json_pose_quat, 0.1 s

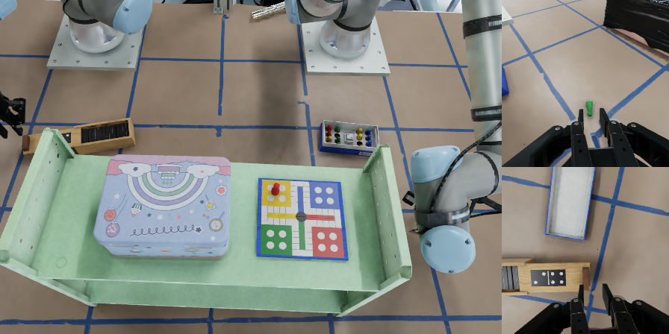R 398 -470 89, 0 1 -100, 21 -98 0, 30. L 545 497 37, -58 40 -71, 57 82 0, 27. Camera 889 38 807, -49 5 -87, 1 100 5
{"right": {"position": [0.398, -0.470, 0.089], "rotation": [0.003, -0.994, -0.107, -0.001], "gripper": 0.030}, "left": {"position": [0.545, 0.497, 0.037], "rotation": [0.364, -0.277, -0.882, -0.115], "gripper": 0.027}}

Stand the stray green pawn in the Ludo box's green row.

{"left": {"position": [0.534, 0.502, 0.020], "rotation": [0.364, -0.274, -0.883, -0.110], "gripper": 0.026}}
